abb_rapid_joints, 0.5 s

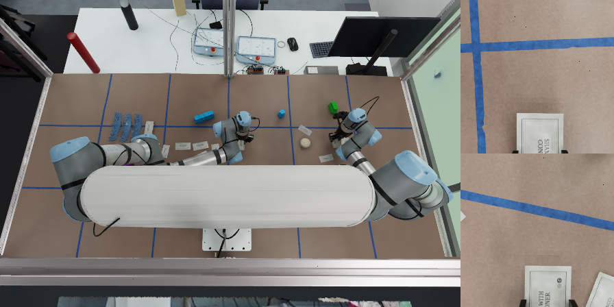R joints 64 -89 86 -63 128 24, 494 -655 48, 0 0 -100, 18 -98 0, 46. L joints -29 -156 -59 -97 -109 -67, 476 -80 47, 0 0 -100, -7 -100 0, 45. Camera -160 4 1564, 35 -1 -94, -1 -100 1
T_ROB_R: MoveAbsJ [64.0,-89.2,85.8,-63.1,128.4,24.3], vmax, fine, tool0;
T_ROB_R: g_MoveTo 45.5;
T_ROB_L: MoveAbsJ [-28.6,-155.7,-59.5,-97.3,-109.4,-67.5], vmax, fine, tool0;
T_ROB_L: g_MoveTo 45.5;

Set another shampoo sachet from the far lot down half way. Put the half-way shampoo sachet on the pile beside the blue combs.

T_ROB_R: MoveAbsJ [54.2,-84.4,93.3,-69.0,124.0,38.6], vmax, fine, tool0;
T_ROB_R: g_MoveTo 23.9;
T_ROB_L: MoveAbsJ [-33.9,-140.6,-74.5,-95.9,-112.9,-63.3], vmax, fine, tool0;
T_ROB_L: g_MoveTo 23.6;
